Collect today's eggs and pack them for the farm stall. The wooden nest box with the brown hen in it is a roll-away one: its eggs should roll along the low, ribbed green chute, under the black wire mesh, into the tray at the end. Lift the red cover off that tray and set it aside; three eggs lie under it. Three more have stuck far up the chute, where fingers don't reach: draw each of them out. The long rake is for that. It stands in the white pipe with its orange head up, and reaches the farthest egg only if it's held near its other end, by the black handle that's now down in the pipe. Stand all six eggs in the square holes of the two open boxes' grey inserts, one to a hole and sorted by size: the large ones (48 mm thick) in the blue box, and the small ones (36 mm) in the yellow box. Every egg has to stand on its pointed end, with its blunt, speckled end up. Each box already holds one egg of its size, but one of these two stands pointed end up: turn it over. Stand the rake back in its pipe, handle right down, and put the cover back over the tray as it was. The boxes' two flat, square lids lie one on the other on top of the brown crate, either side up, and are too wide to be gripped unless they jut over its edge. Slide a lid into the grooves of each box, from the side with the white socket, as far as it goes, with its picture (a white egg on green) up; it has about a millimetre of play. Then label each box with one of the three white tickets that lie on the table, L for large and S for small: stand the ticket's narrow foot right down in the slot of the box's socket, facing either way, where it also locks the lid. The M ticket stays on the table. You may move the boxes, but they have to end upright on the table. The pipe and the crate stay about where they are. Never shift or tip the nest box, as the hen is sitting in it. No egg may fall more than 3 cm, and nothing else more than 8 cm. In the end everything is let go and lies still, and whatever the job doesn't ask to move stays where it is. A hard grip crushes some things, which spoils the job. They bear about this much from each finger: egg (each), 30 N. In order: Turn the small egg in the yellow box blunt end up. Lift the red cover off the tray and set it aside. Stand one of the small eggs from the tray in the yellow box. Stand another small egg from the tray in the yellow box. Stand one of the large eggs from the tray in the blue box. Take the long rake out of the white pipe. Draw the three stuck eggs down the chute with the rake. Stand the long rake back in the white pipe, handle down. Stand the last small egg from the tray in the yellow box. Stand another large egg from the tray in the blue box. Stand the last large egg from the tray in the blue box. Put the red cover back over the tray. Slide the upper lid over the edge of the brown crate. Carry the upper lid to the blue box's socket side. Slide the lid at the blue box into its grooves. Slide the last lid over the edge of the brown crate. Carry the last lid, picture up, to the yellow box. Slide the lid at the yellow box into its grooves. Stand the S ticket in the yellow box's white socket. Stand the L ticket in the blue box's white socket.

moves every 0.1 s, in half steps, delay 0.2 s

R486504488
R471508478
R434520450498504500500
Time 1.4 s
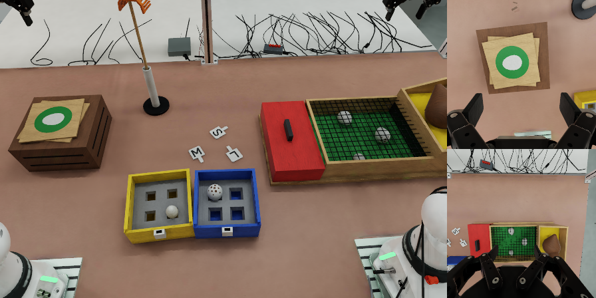C553 R632616454503600501600497505088e630552333 L363603425498600501600502496088e369549305

R402528421498506501500
R373534393498506501500
R358536371500508500500
R352536359502508500500
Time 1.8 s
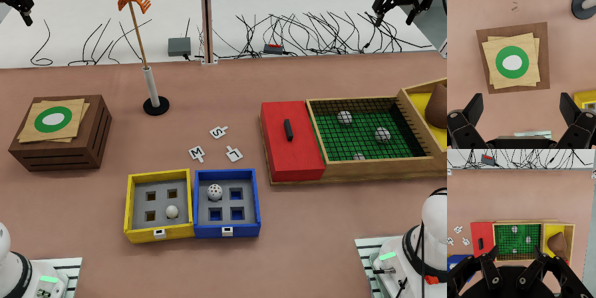C553 R620620448503600498600498503088e629551329 L363603425498600501600502496088e369549305

R355538356501508502500
R359542357501508502500
R361544359499510504500
R360546363499510504500
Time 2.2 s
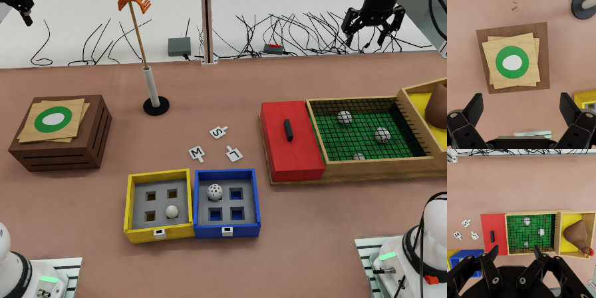C553 R593627427503600496600497500088e628549317 L363603425498600501600502496088e369549305

R359546367499510504500
R360544369499510504500
R360542371499512504500
R361542374501512504500
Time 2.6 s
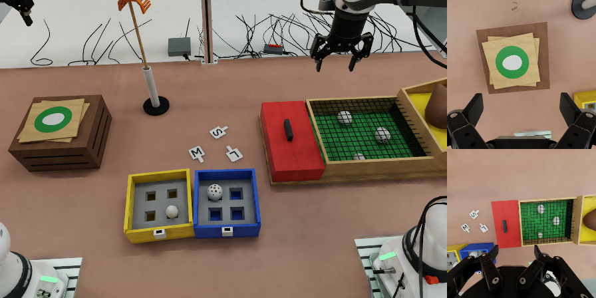C553 R572634410503600494600497497088e627548310 L363603425498600501600502496088e369549305

R361540374501512504500
R361540375499510506500
R363540376499510506500
R360542379497510505500
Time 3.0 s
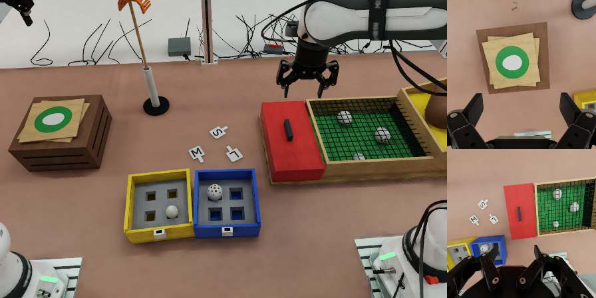C553 R549641391502600493600498493088e625548307 L363603425498600501600502496088e369549305

R356546385495510503500
R350550385493510502500
R345550388493510504500
R338546390491510504500
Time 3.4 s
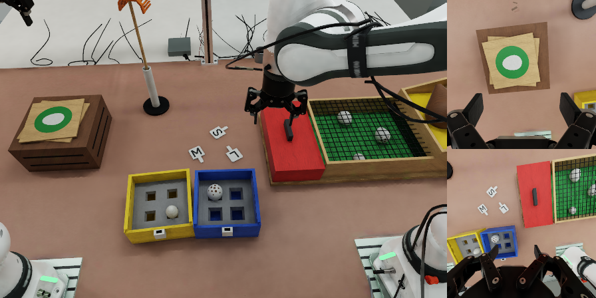C553 R525648370501600493599498489088e620549309 L363603425498600501600502496088e369549305

R336544392491510504500
R335542396491510502500
R334544398493510502500
R342542406493508502500
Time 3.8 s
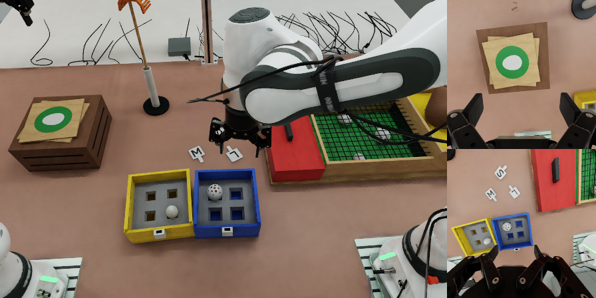C553 R505654353499599490599500485088e612551316 L363603425498600501600502496088e369549305

R351542412494508500500
R381532434496506501500
R407522453496506501500
R441510479
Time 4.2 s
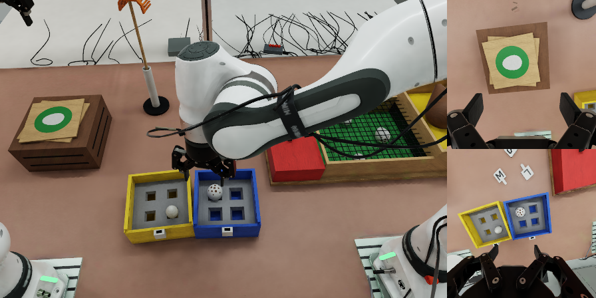C553 R485661337498599487598500482088e601556325 L363603425498600501600502496088e369549305

R466500497
R482494508
R490492508
R494492507
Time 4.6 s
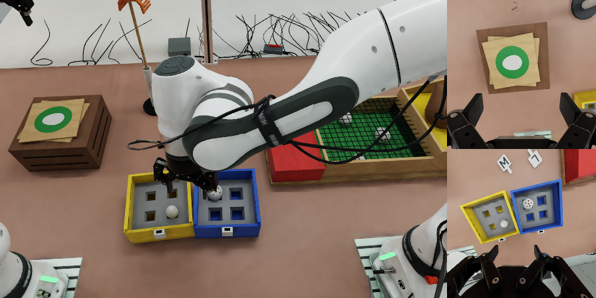C553 R478663334497599485598500481088e594560329 L363603425498600501600502496088e369549305

R497494505
R497496503
hold
hold
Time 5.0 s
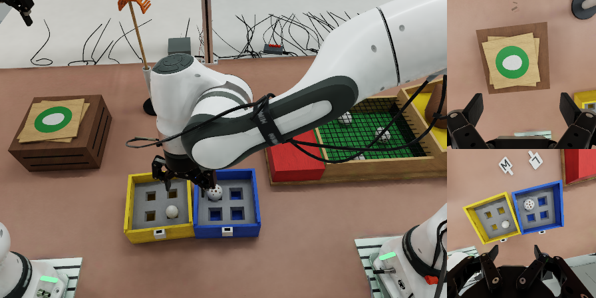C553 R477662335497599486598501480088e594560330 L363603425498600501600502496088e369549305

hold
hold
hold
hold
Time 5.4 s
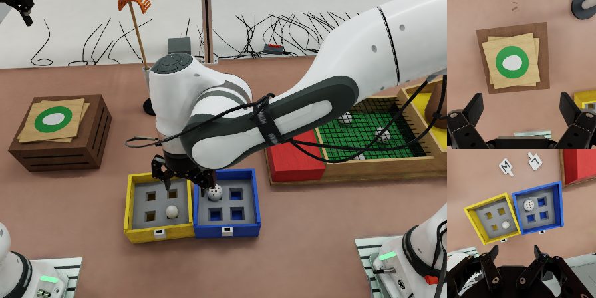C553 R477662335497599486598500480088e594560330 L363603425498600501600502496088e369549305

hold
hold
hold
R498506501502490500464
R493512504502482500464
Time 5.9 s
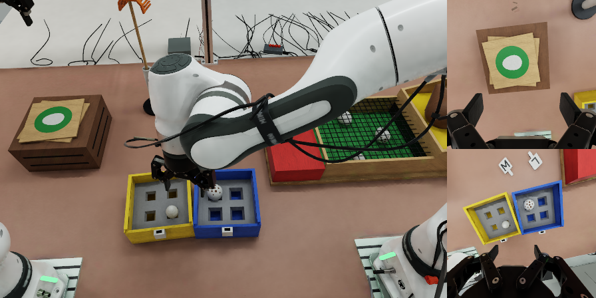C553 R477662335497599486598500480088e593560330 L363603425498600501600502496088e369549305

R480526507504458501465
R468540510505438503482
R456554511507420504500
R449564512507408504500
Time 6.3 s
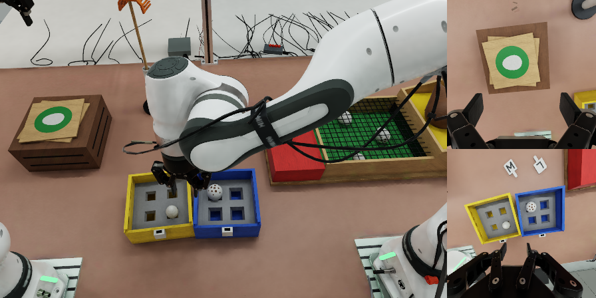C553 R475665337499600491600501501051e590563332 L363603425498600501600502496088e369549305

R446568511507402504500
R443568512507400504500
R446562511507404504500
R448554509505410503500
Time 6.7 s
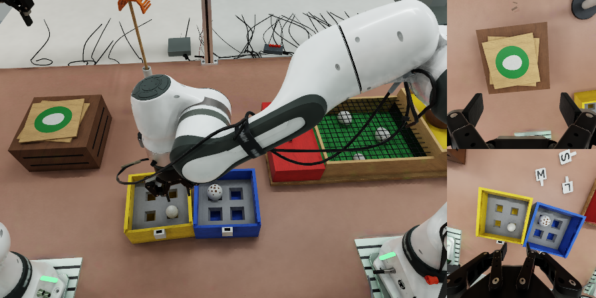C553 R469674339501600496591501542051e583569336 L363603425498600501600502496088e369549305

R457540506503430503500
R467528502503446503500
R480512499501466502500
R488502497500478502500
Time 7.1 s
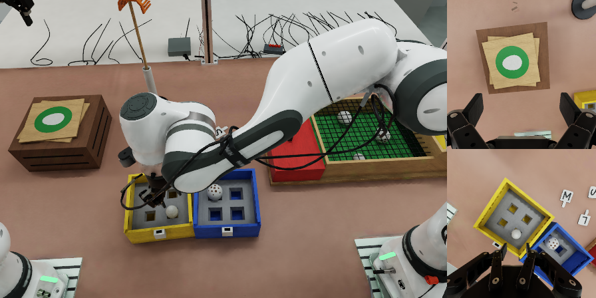C553 R463683341501600500569499573051e577576339 L363603425498600501600502496088e369549305

R495496497500486502500
R497494495500490502500
R499496496500492502500
R500498494500492500500
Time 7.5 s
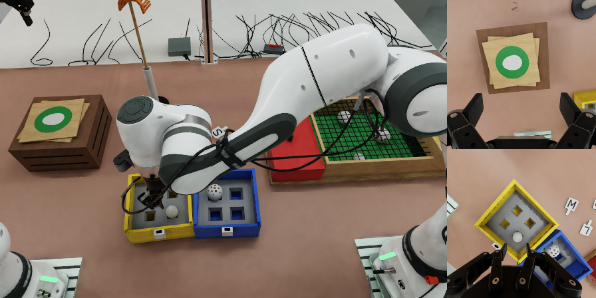C553 R462683341501600500564499577051e576578340 L363603425498600501600502496088e369549305

R501498496
hold
hold
hold
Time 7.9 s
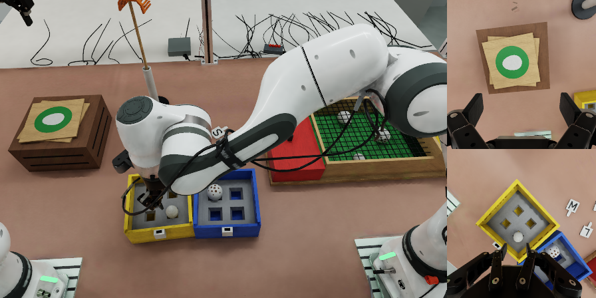C553 R462683341500600500561500579051e576578340 L363603425498600501600502496088e369549305

hold
R502506500
R502512500
R502532500
R502550500
R500568500
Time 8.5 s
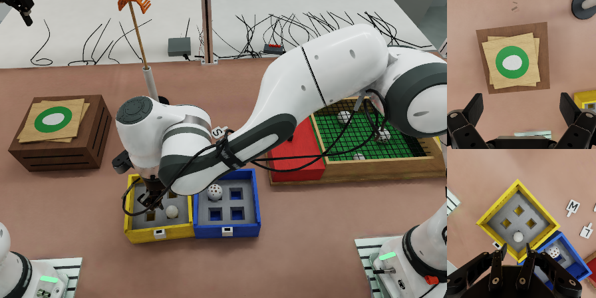C553 R462683341501600500561500579051e575579340 L363603425498600501600502496088e369549305

R500580502
R500582502
R500578502
R500566502
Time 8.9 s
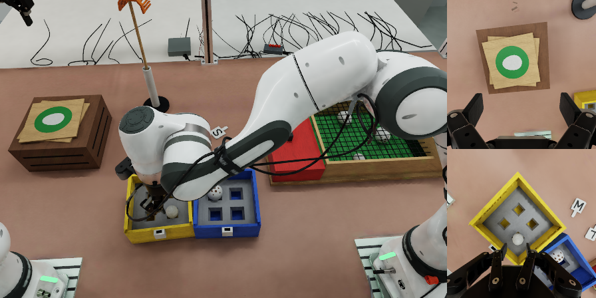C553 R462692341502600500560499580051e573582341 L363603425498600501600502496088e369549305

R500554500
R500542500501506502500
R500532502501506502500
R500522502501506502500
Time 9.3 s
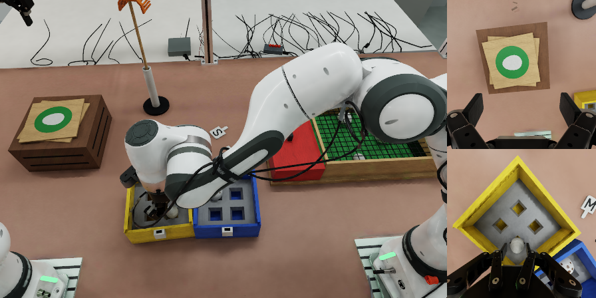C553 R462701340502600499559500580051e571586342 L363603425498600501600502496088e369549305

R500518502503506503500
R500514502503506503500
R500512502503506503500
R501512502501506502500
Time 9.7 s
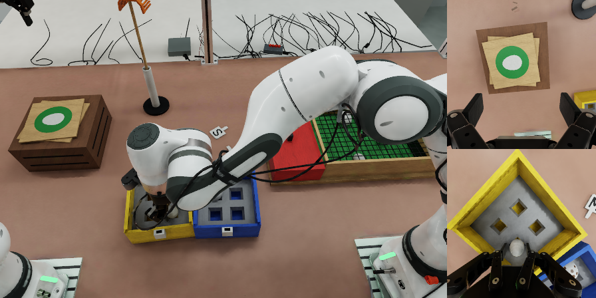C553 R462703340501600499560500580051e570587342 L363603425498600501600502496088e369549305

R501510502501506502500
R503510503
R504506501
R502502499502502500485
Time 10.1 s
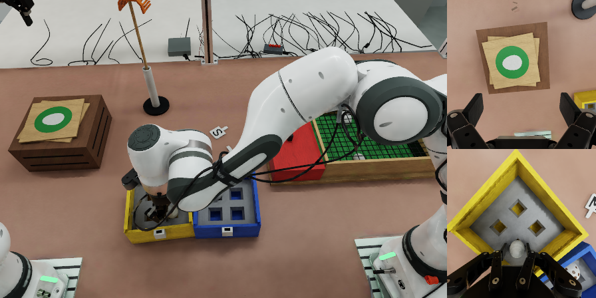C553 R461704341500600500561500579051e570587342 L363603425498600501600502496088e369549305

R502500500500500500485
R502498500500500500486
R504502499
R504502499
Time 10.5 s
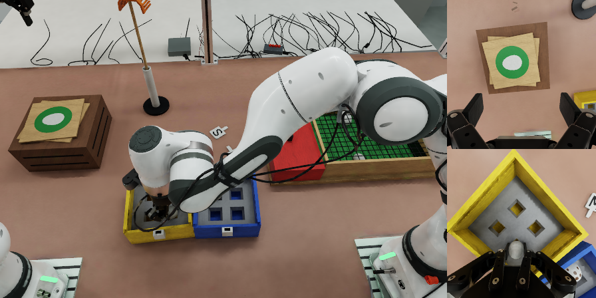C553 R461704341500600500562500579037e571586342 L363603425498600501600502496088e369549305

R504502499
R504502499
R504502499
R504502499
R504502499
R504502499
R504502499
R504502499
R504502499
R504490499
R504476499
R504444499
R504412499
R504382501
R502362499
R501374496
R501396496
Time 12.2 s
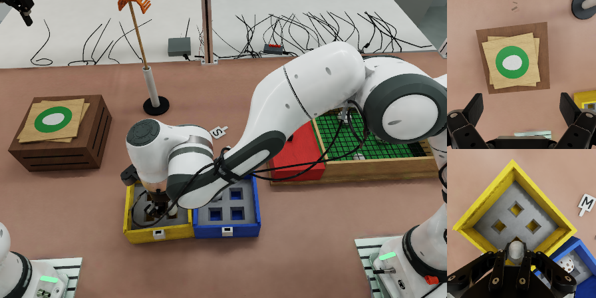C553 R462695341500600501563499578037e573582341 L363603425498600501600502496088e369549305

R499432496
R497460495
R495474495496496499500
R496478493496496499500
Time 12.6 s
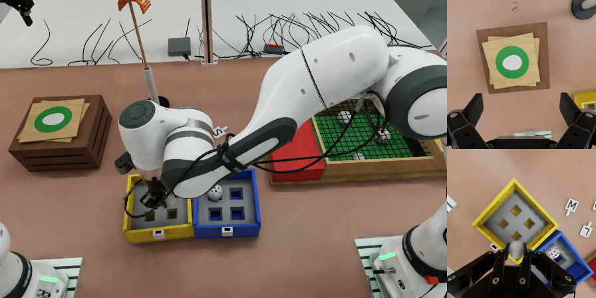C553 R462684342500600502563498578037e576578339 L363603425498600501600502496088e369549305

R493476494496496501500
R491476494496496501500
R491476496
R492480498
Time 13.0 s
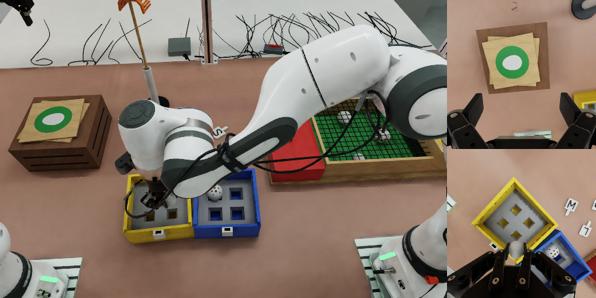C553 R463684341501600501562499578037e576577339 L363603425498600501600502496088e369549305

R494484500
R496492501
hold
hold
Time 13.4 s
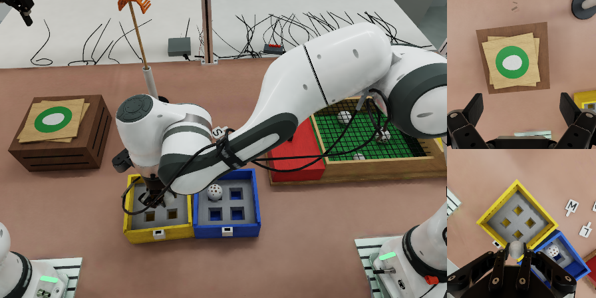C553 R462681341500600500562500579037e576577339 L363603425498600501600502496088e369549305

hold
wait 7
R500492500504500501500 L515506491496496501463
R500480502510500502500 L527512482489490503463
R500460508529498509500 L564528459476478506464
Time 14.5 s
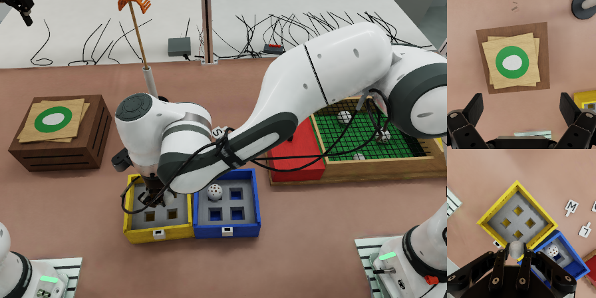C553 R462681341500600500562500579037e576577338 L363603425498600501600502496088e370550306

R502442515548498514500 L593540441464468511478
R506434524575498523500 L624552428455460515493
R513432528591498530500 L635556423447454520500
R517432529601496534500 L639558424445452521500
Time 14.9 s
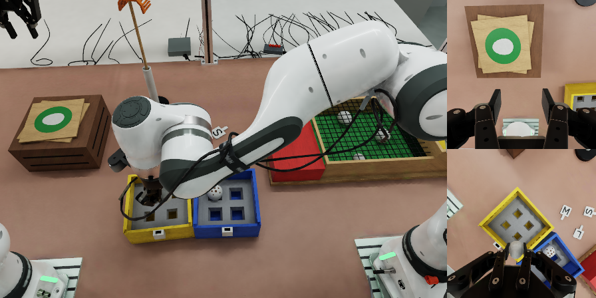C553 R460675343494597522561486578037e578572332 L379610413496598481599506513051e372551310

R522434528605494535500 L641558427443450521500
R519434530604492537500 L645556426442448516500
R519434530603492535500 L647556424443446514500
R513432528600492536500 L648554422443446514500
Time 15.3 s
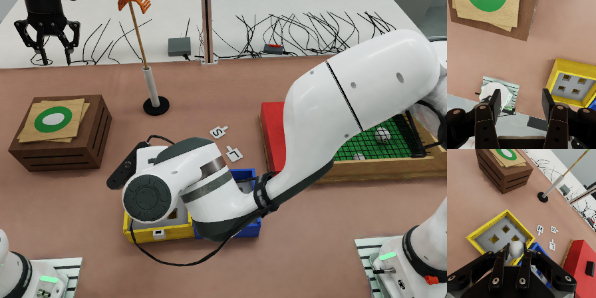C553 R461667347481574564563459566037e580567321 L398619401494589455593521531051e375554318

R508430527600492536500 L648552420442448516500
R503432521600490536500 L649550418440448516500
R496440517600488536500 L651550417440448518500
R489452512595486533500 L650552415440448518500
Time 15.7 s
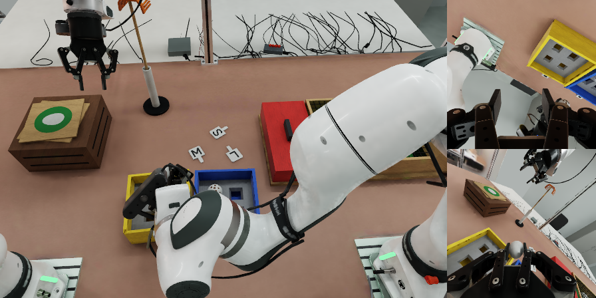C553 R465656353472527592570440538037e578568312 L422629387505572431579539547051e379559328

R484462506589486531500 L648554408440450518500
R481474501568486526500 L638552412444452517500
R478480496551486519500 L629550415448454516500
R473484491530488514500 L599538435462464513500
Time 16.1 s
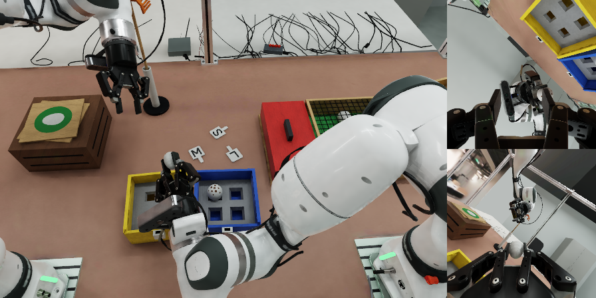C553 R467649356470478593577438511037e570576307 L445637375521548415562561550051e383564335

R472484487516488510500 L573526449471472509500
R473486483508488508500 L541510469484482506500
R476490481506488508500 L522498485493488504500
R478494482505488505500 L512494495497492503500
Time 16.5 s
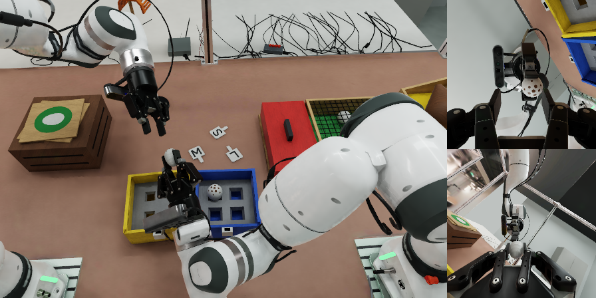C553 R466648357470467589579439504037e565581305 L458643366532534411551572546051e385566337

R479496484505488505500 L509492496500494502500
R483500487503492503500 L509492496
R489504493501494502500 L509492496
R493506496 L505492495
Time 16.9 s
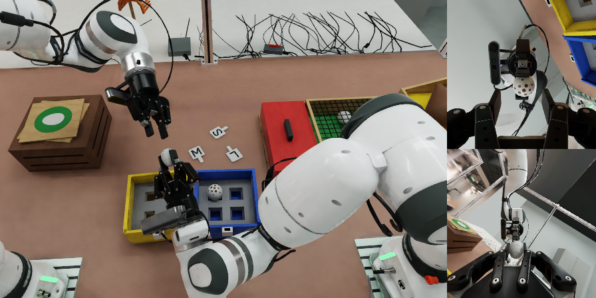C553 R464646356467465588580441506037e565581305 L459644366533533412550573546051e385566337

R496504499 L503494495
R498502501 L501496494
L500496494
L499498496
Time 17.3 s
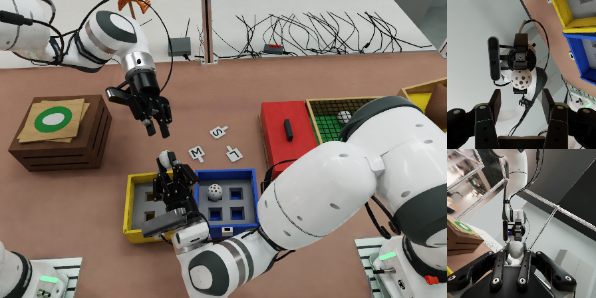C553 R464647355466464587581441507037e565582304 L460643366534533412549573547051e385565337

hold
hold
hold
hold
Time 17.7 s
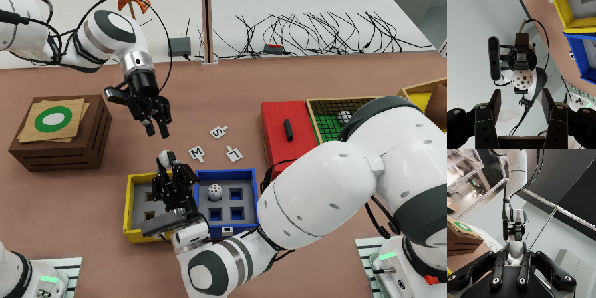C553 R464647355466464587581442507037e565582304 L459643365535533412549573547051e385565336

hold
L503504497
L507506489
L513512474
L516518461
L519520449
L519520443
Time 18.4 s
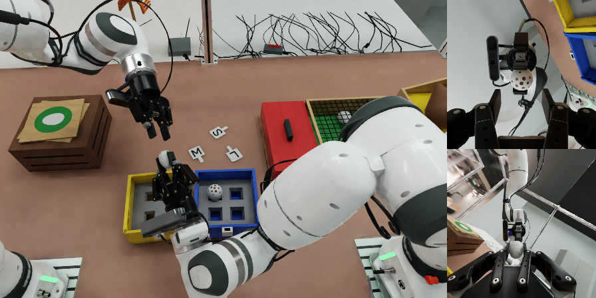C553 R464647355466464587581442507037e565582304 L461644363535533412549574547051e385564335

L516516446
L512514452
L507510465
L505508472
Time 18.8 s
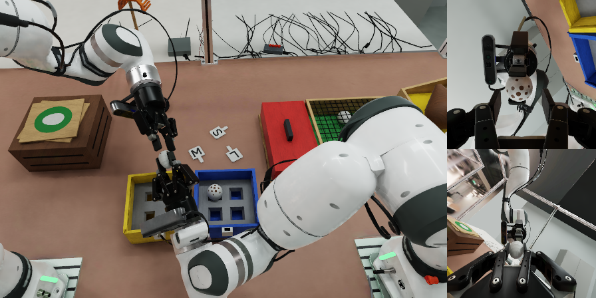C553 R463647355466464587581442507037e565582304 L465647355534532412548575546051e386563333

L501504482
L501502488503502495500
L500500494503502495500
L499500496503502495500
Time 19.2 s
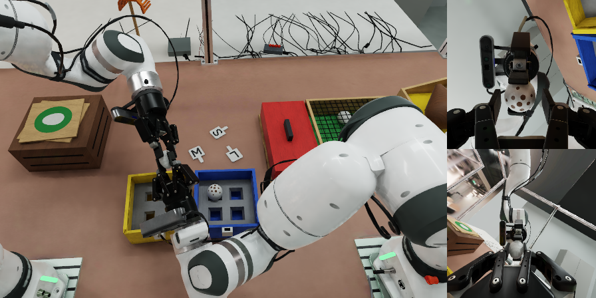C553 R464647355466464587581442507037e565582304 L465648352534533412547575546051e386562331

L500498498503502495500
L500498498503502495500
hold
hold
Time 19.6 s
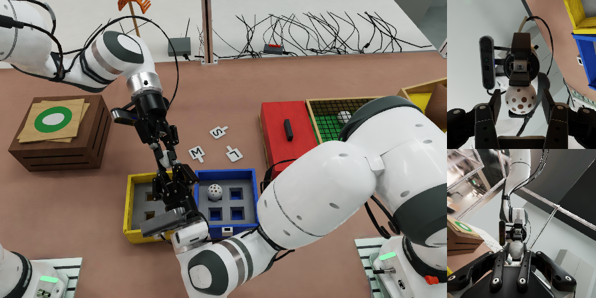C553 R464647355466464587581441507037e565582305 L465648351535533412548574547051e386561330

hold
hold
hold
hold
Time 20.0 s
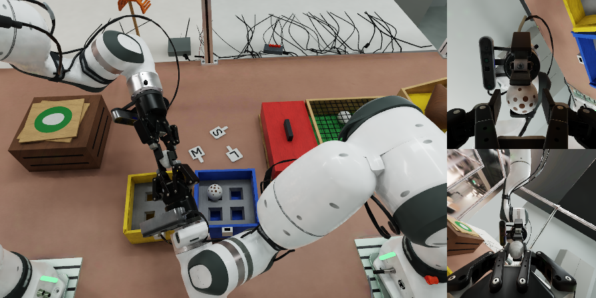C553 R464647355466464587581441507037e565582305 L465648351534533412549573547051e386561330

L498502501500500500485
L500500500500500500485
L500500500498500500485
hold
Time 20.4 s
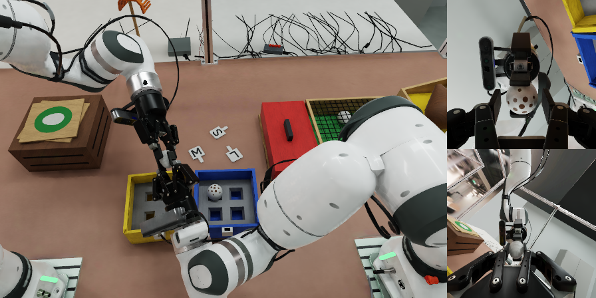C553 R464647355466464587581441507037e565582305 L465648351535533412549573547038e386561330

hold
hold
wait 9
L500500500500502500515
L500500500500502500515
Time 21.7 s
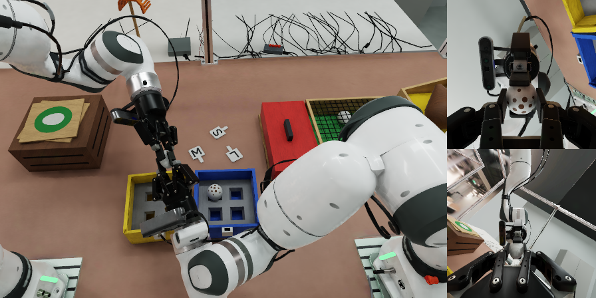C553 R463647355466464587581441507037e565582305 L465648351535533412549573547036e386561330

L500500500500500500514
L501502502
L501502504
L501504504
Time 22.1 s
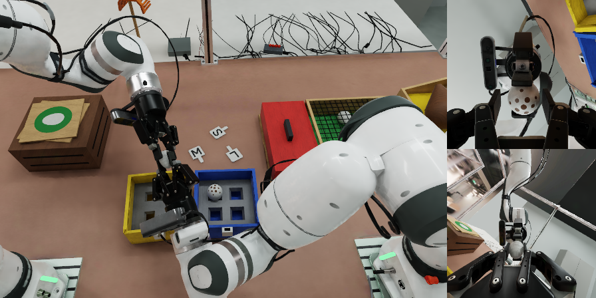C553 R463647355466464587581441507037e565582305 L465648351535532412549574546051e386561330

L501504504
L501504504
L501504504
L501504504
L501502504
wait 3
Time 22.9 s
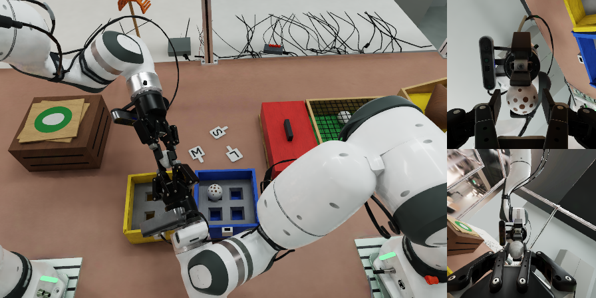C553 R464647355466464587581441507037e565582305 L465648351535533412549573547051e386561330

hold
L498500500500502500485
L498500500500502500485
L498500500500502500485
hold
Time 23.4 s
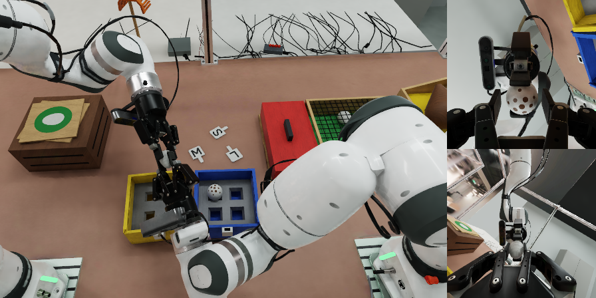C553 R464647355466464587581441507037e565582305 L465648351535533412549573547037e386561330

hold
hold
hold
hold
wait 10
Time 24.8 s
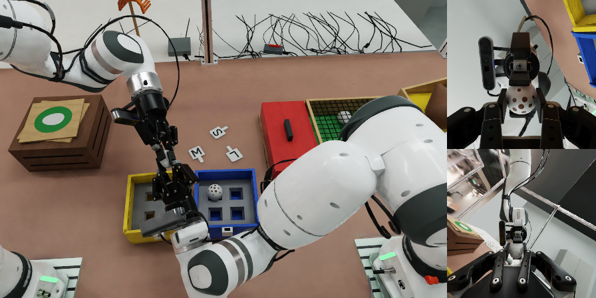C553 R464647355466464587581441507037e565582305 L465648351534533412550573547036e386561330

hold
R500502500500500500514
R500502500500500500514
R500502500500500500514
hold
L503500503
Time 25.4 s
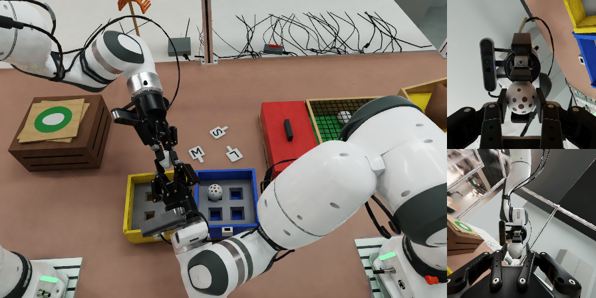C553 R464647355466464587581441507051e565582305 L465648351534533412550573546036e386561330

L503500503
L503500503
L503500503
L503500503
L503500503
L503500503
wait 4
R505506489 L497496512
R508510477 L495490521
R517518459 L487490536506500501500
R523522442 L478490544511502505500
R524520440 L474508530529508509500
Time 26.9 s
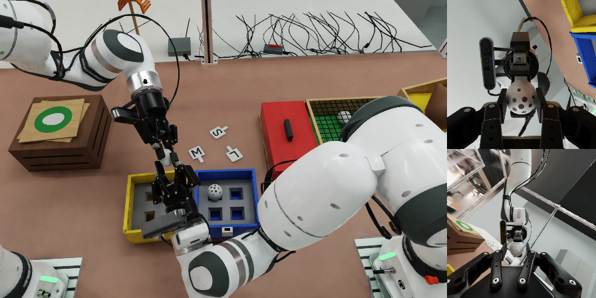C553 R464648353466466587580441508051e565582304 L465648354535534413550572548036e386561330

R523518444 L474526512544514513500
R515512465 L484550481566518517500
R508506484 L490564452582524517500
R518506509495504505494 L488570427592526519500
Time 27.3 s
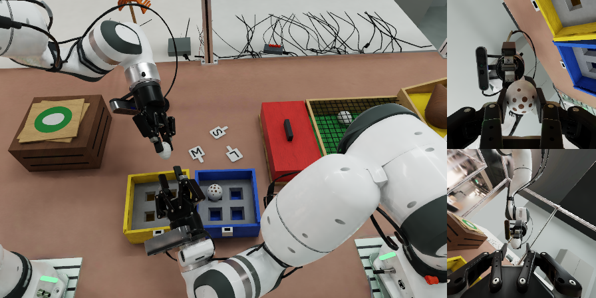C553 R467651345465466587579440508051e565582301 L463653360530550419548566558036e386560327

R531506524486508507494 L479572412596528519500
R564512549466514510494 L467572411598528519500
R589514570448516511500 L457574417598524521500
R616514594431520513500 L452572428592520519500
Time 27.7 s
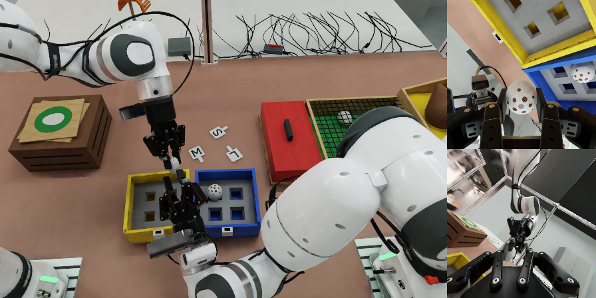C553 R471654347470470591581441508045e566580302 L467665352515583447553538575036e386553310

R636506607420522515500 L454566439586518518500
R650502615415524517500 L455550458566514515500
R658500623415526519500 L459536460548512512500
R661504620415526519500 L463516482531506506500
